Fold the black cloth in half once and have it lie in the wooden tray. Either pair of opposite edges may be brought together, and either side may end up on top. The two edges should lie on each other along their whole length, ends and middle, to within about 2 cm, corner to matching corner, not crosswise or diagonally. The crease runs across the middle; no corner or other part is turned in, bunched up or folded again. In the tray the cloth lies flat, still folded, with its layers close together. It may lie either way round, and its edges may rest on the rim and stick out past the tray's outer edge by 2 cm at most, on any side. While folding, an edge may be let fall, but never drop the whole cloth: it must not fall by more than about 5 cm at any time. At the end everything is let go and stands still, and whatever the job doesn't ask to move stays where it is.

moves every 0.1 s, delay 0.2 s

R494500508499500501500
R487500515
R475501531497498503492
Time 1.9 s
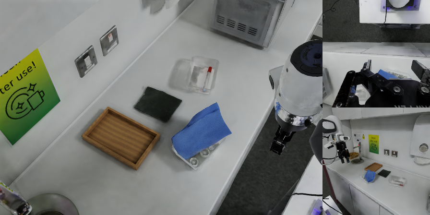C553 R580666347523595520445529422087e668612277

R465502544496498504492
R455504559495497504486
R448506569494497504493
R443509575493496504487
R441512577493496504493
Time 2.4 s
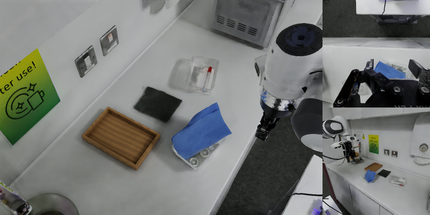C553 R570667358516597517445523420075e660607283

R440515577493496504486
R439516575492496505492
R438518573492496505487
R437519573492496506493
R438523572493497505492
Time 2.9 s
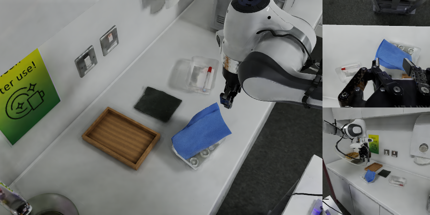C553 R551673384510599511447514416056e639601303

R438527572494497505500
R440534570495497504495
R441539568495497504500
R444546566495497504494
R446550564496497505500
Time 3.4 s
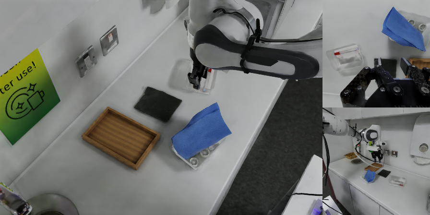C553 R531684408505600504449506414045e616607324

R451555558497498504500
R455558553498499503500
R462555544
R467551537
R474543529
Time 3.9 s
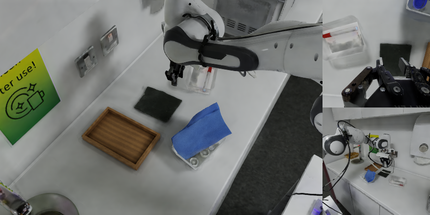C553 R517703426502600501451502413040e600621342

R479535524499499503500
R484524518499499503500
R487516514499499503500
R491507510500499503500
R493501507500499503500
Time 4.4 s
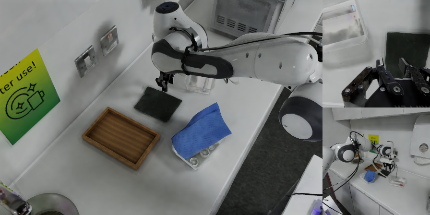C553 R509722436503600500451502413040e591636352

R495498505
R496497504
R496498504
R497498503
R497499503
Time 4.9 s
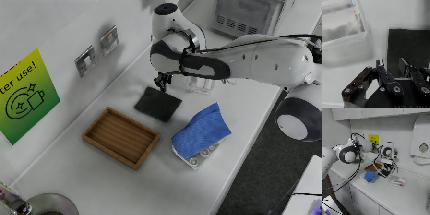C553 R508724437502600501451502413040e590638353

R498500502
hold
hold
hold
hold
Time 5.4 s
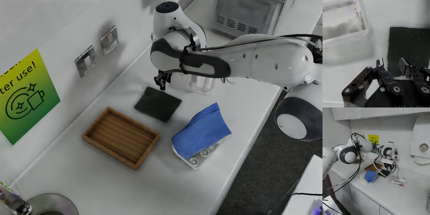C553 R507723438500600500451501413040e590638354

hold
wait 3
R500503500
R500506499
R500506499
R500507499
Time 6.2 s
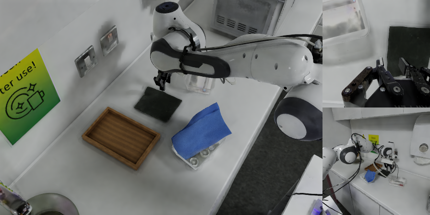C553 R507724438500600500452500413040e590639354

R500508499500501500500
R500507499
R500508498
R500509498
R501507498
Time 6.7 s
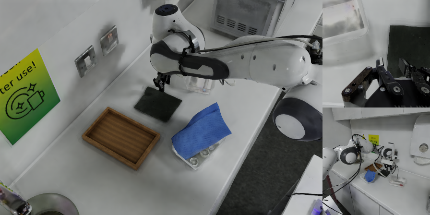C553 R506726438500600500452500412040e589640354

R501508497500502499500
R501508497
R501507497
R500508497
R500509497
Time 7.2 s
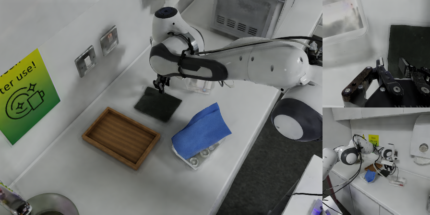C553 R506728438500600500452500412040e589641355

R501509497
R501510497
R502510497
R502510497
R502510497
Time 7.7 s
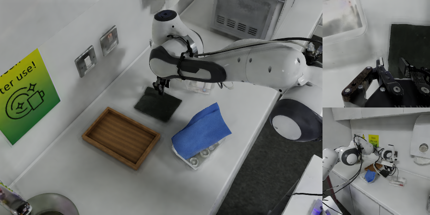C553 R506731439500600500452500412040e589642355

R502510496
R502510496
R502510496
R502511496
R502512496
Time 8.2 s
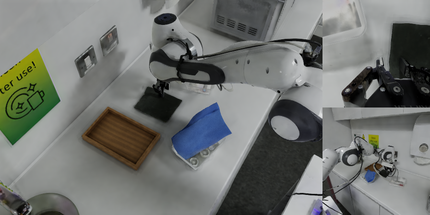C553 R505734439500600500452500412040e588643355

R503515496
R503518496
R503519496
R500500500500500500500
hold
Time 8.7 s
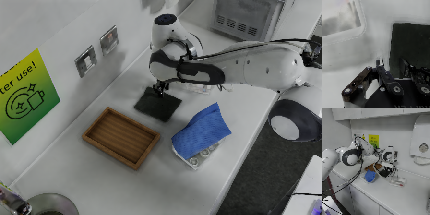C553 R505734439500600500452500412040e588643355

hold
hold
R501502499500500500460
R501502499500500500460
R502502499500500499463
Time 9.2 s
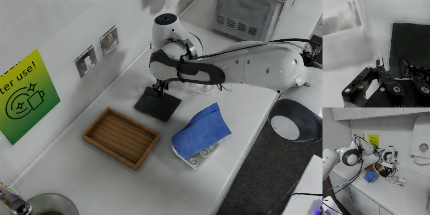C553 R505734439499600500452500412039e588643356

R503503500500500499472
R504504499500500499481
R503504498500500499490
R502504498500500499492
R502503498500500499492
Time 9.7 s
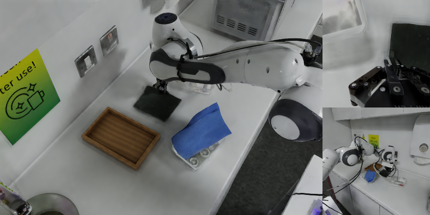C553 R505734439499600501452500413009e588643356

R502503498500500499492
R502503498
R502503498
R502502498
R502502498
R501492497
R501482496
R498470493
R496458490
R491447484
R487439481
R482436474500502499492
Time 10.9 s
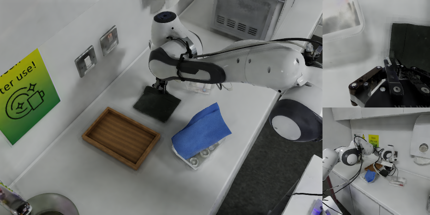C553 R504730438499600500452500412009e588642355

R479436470500503499492
R475439465500504499492
R473442463501504498492
R470454459501504498492
R467465456501504498492
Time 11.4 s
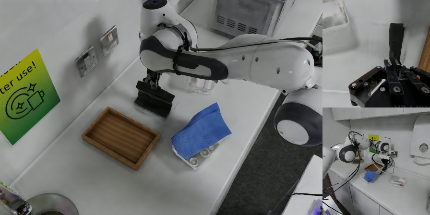C553 R496712427499600499452499412009e587637350

R466476455502504498492
R466483455502504498492
R468490458502503499492
R470494460502503499492
R474501464502503499492
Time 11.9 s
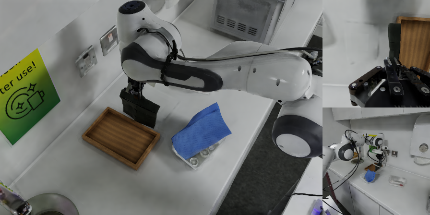C553 R482704408500600498451498413009e583637343

R476505467502503499492
R477508471503503499492
R477509474503503500492
R478509476503502500492
R479508477503502501492
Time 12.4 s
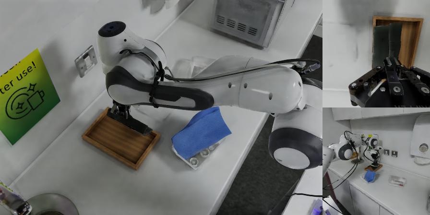C553 R473709391501600497451498413009e578639338

R480506480503502501492
R481505481503503501492
R484503485503503501492
R485502488503503501492
R491499498503502501492
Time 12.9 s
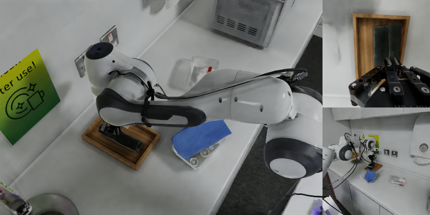C553 R466716381502600497451498413009e575642335

R497497508503502501492
R503496518503502501492
R508496525503502501492
R512500530503502501492
R514503531503501501492
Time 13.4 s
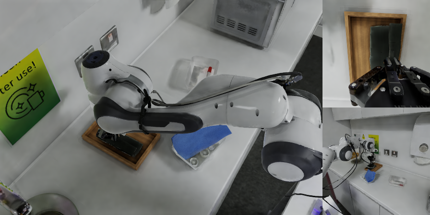C553 R465719379502600498450499413009e574643335

R515507529
R515510526
R512510521
R510509518
R507505513
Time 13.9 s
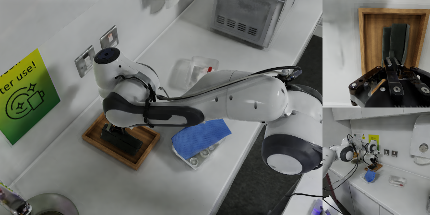C553 R469726388502600498448499414009e575643338

R505501511
R503497509
R503496508
R503495507
R503495507
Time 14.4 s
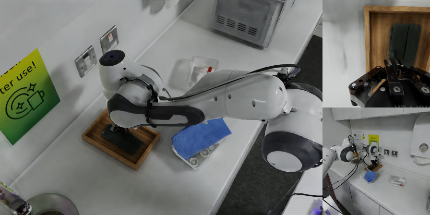C553 R471730391501600498449499414009e576643339

R503495507
R504495506
R504495505
R503496502
R501496500
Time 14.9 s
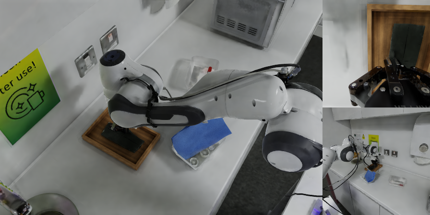C553 R471729392501600500449500414009e576643339

R500496499
R499497499
R499497499
R499498499
R499498499
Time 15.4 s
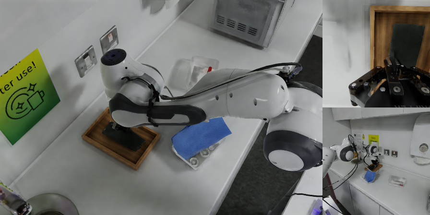C553 R472729393501600501449501414009e577642339

hold
hold
hold
hold
hold
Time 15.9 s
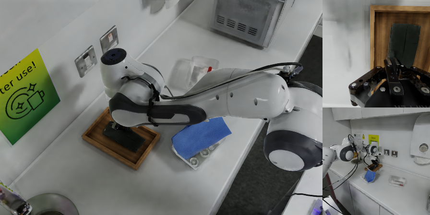C553 R472728393501600501449501414009e577642339

hold
hold
hold
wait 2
R500500499499500500514
R500500499499500500514
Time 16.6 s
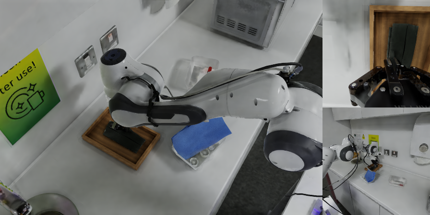C553 R472728393501600501449501414009e577642339

R500500499499500500514
R500500499499500500506
hold
hold
hold
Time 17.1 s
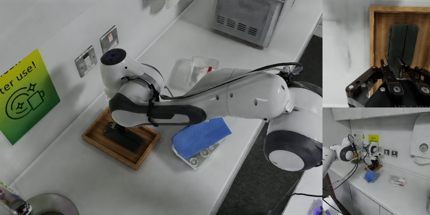C553 R472728393501600500449501414023e577642339

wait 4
R499492500
R499484500
R501467500500501500508
R503454498500500500508
R509442494500500500536
R514436491500500501530
R522440487500501501540
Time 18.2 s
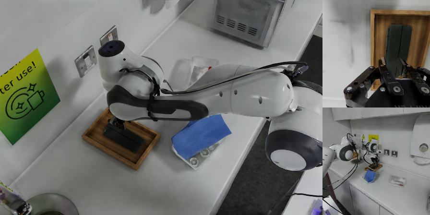C553 R472719393502600500449501414032e578640338

R529446483500501500540
R526467486499501499537
R520486489499501499528
R513500494499501499520
R508507497500501499511
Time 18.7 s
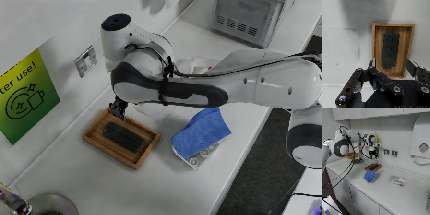C553 R477697389500600500449501414072e584630335

R506507498
R504505499
R502502500
hold
hold
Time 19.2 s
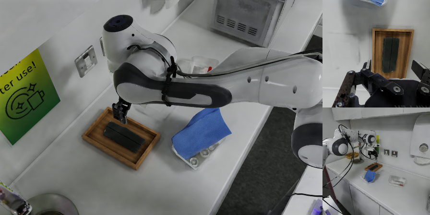C553 R480699387502600499449501414088e586628334

hold
hold
hold
hold
hold
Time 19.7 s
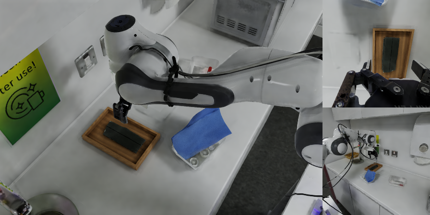C553 R480698387501600500449501414088e587627334

hold
hold
hold
hold
hold
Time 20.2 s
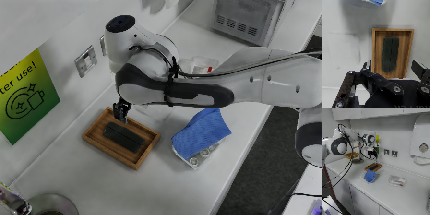C553 R480698387501600500448501414088e587627334

hold
hold
hold
hold
hold
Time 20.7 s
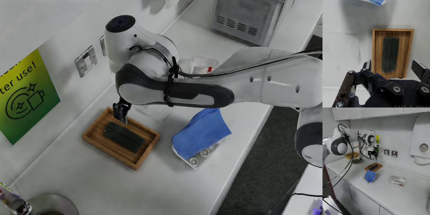C553 R480698387501600500448501414088e587627334

done
